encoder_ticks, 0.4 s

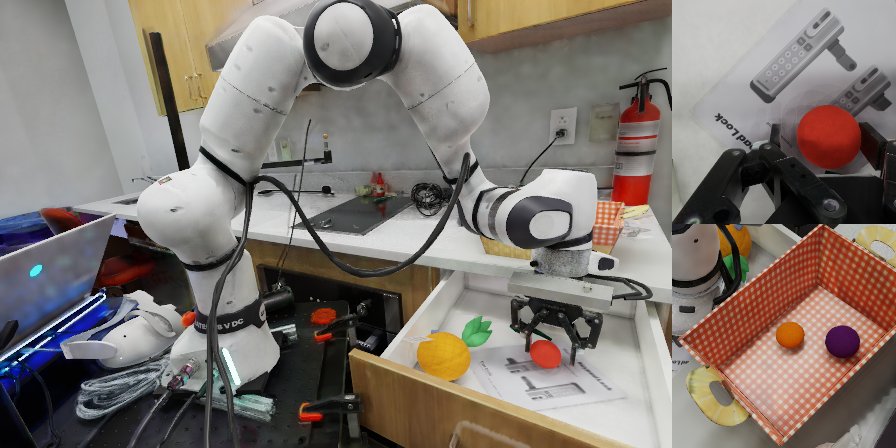R joints -2 39 5 -111 -16 145 -40, 590 21 67, -7 -10 -99, -82 58 0, 67. Camera 275 -532 527, -10 95 -28, 99 7 -12
2023,2487,2107,785,1866,3697,1595,67

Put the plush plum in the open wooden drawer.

2021,2483,2107,778,1867,3699,1594,66
